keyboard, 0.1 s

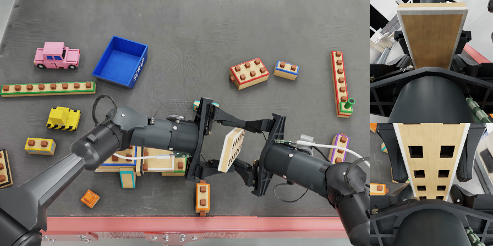R 135 654 298, -66 50 57, 19 -61 77, 63. L 114 626 282, 97 25 -2, -18 62 -77, 71. Camera 840, 3 88 47, 100 -3 0

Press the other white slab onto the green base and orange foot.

R> x40 L> x41
